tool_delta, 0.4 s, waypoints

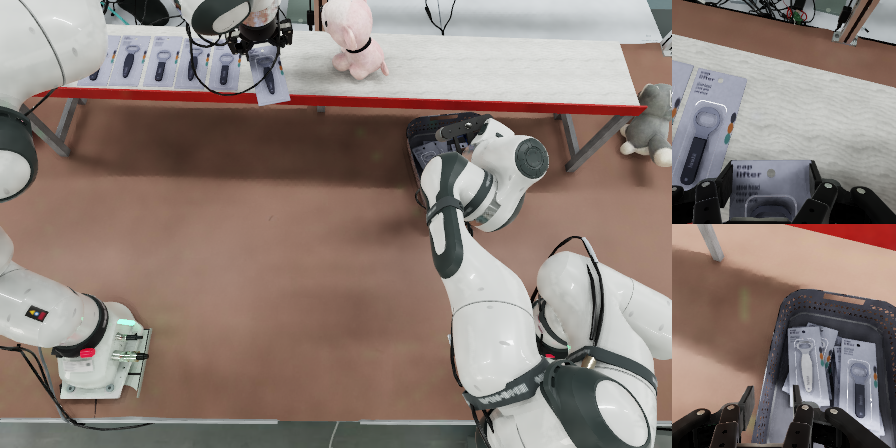R 285 896 547, -16 86 49, 94 -2 35, 40. L -153 731 741, -6 95 30, 97 -1 23, 69. Camera 1075, 2 92 40, 100 -2 0

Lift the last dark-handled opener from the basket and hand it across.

R486546531498499509499 L543504521496501515460
